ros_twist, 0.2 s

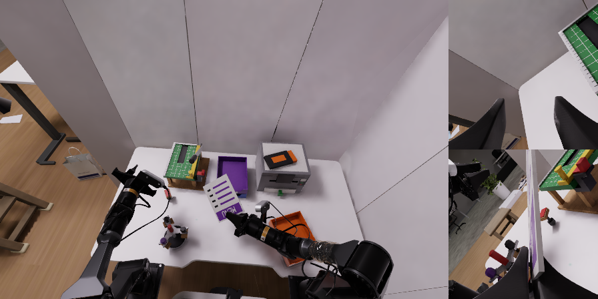R 199 3 202, 43 88 -18, 61 -44 -66, 2. L 319 354 272, 93 13 -36, -14 -75 -64, 39. Camera -99 12 972, 62 4 -79, 8 -100 2

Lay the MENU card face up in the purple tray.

right_twist: {linear: {x: 0.058, y: -0.103, z: -0.038}, angular: {x: -0.69, y: -1.31, z: 0.67}}
right_gripper: {position: 0.000}
left_twist: {linear: {x: 0.010, y: -0.258, z: -0.120}, angular: {x: 0.23, y: 0.04, z: -1.32}}
left_gripper: {position: 0.040}
